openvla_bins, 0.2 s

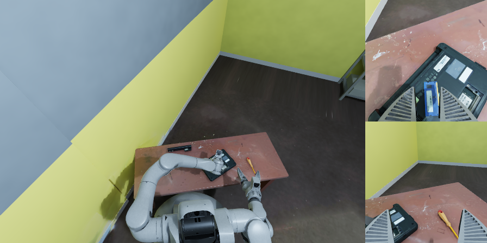R 444 335 1206, 17 -47 87, 98 13 -12, 119. L 263 311 1407, 16 11 98, 95 24 -19, 42. Camera 1382, -2 -62 -78

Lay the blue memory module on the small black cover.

128 128 128 128 128 128 253 132 128 132 128 127 125 90
